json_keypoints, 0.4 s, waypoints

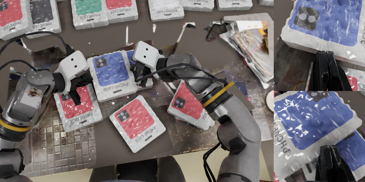R 359 10 68, 23 75 -62, 95 -30 -1, 0. L 328 120 77, 36 -60 -72, -85 -53 1, 0. Camera 101 -3 674, 30 0 -95, -1 -100 0
{"right": {"points": [332.3, -80.6, 141.9, 349.9, 12.9, 68.2, 369.0, 7.0, 67.9]}, "left": {"points": [284.8, 191.8, 162.9, 319.5, 115.1, 76.7, 336.5, 125.6, 76.5]}}

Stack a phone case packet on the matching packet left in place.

{"right": {"points": [342.8, -98.7, 139.3, 362.7, -4.1, 67.4, 381.7, -10.5, 67.1]}, "left": {"points": [306.2, 168.6, 156.3, 336.8, 89.6, 70.7, 354.4, 99.1, 70.6]}}
